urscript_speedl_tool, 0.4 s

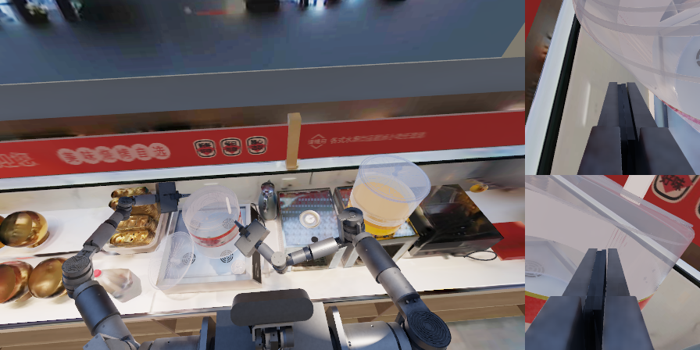R -149 975 604, -67 7 74, 65 -43 63, 0. L -424 975 778, 70 50 50, 11 63 -77, 0. Camera 1380, -2 73 69, 100 3 0

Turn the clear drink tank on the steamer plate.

speedl(in_tool([-0.001, 0.001, 0.021, -0.01, -0.01, -0.02]), a=5) # right
rq_move(255) # right
speedl(in_tool([0.012, 0.016, 0.009, 0.00, 0.00, 0.00]), a=5) # left
rq_move(255) # left
